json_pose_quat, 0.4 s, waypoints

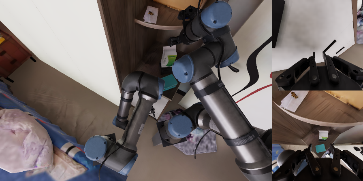R 375 -293 1103, 48 -2 -88, -3 -100 1, 69. L 316 -136 530, 71 -36 -60, -68 -17 -71, 30. Camera -78 36 1648, 41 -10 -91, -24 -97 0
{"right": {"position": [0.375, -0.293, 1.103], "rotation": [0.006, 0.968, -0.013, 0.249], "gripper": 0.069}, "left": {"position": [0.316, -0.136, 0.530], "rotation": [0.137, -0.635, 0.629, -0.426], "gripper": 0.030}}

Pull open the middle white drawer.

{"right": {"rotation": [0.006, 0.968, -0.015, 0.250], "gripper": 0.068}, "left": {"position": [0.318, -0.135, 0.455], "rotation": [0.319, -0.444, 0.627, -0.555]}}
